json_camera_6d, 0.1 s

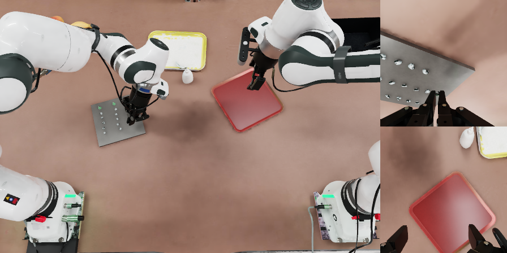R 211 -171 926, -15 32 94, 16 -93 34, 90. L -237 -21 1068, -40 68 62, 71 65 -26, 8. Camera 1045, -1 -35 -94
{"right": {"position": [0.211, -0.171, 0.926], "rotation": [-0.976, -0.198, -0.089, 0.157, -0.927, 0.341], "gripper": 0.090}, "left": {"position": [-0.237, -0.021, 1.068], "rotation": [0.578, -0.342, 0.741, 0.714, 0.652, -0.255], "gripper": 0.008}}

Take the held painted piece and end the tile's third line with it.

{"right": {"position": [0.210, -0.170, 0.925], "rotation": [-0.975, -0.201, -0.093, 0.158, -0.926, 0.342], "gripper": 0.089}, "left": {"position": [-0.233, -0.016, 1.091], "rotation": [0.579, -0.348, 0.737, 0.717, 0.648, -0.258], "gripper": 0.000}}
